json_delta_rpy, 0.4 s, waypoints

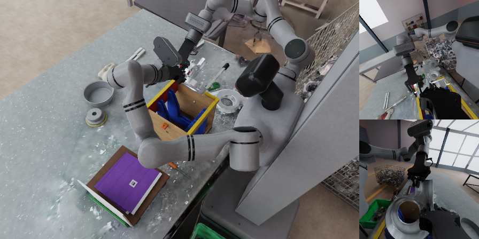R 391 15 379, 4 87 -49, 99 5 16, 20. L 327 51 440, -4 -80 -60, -90 29 -32, 6. Camera -27 595 1090, 31 -46 -83, -83 -56 0

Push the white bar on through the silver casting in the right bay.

{"right": {"position": {"x": -2.8, "y": -52.6, "z": 13.1}, "rotation": {"roll": -1.8, "pitch": 0.3, "yaw": -0.3}, "grip": 0.33}, "left": {"position": {"x": -0.1, "y": -0.1, "z": 0.1}, "grip": 0.00}}
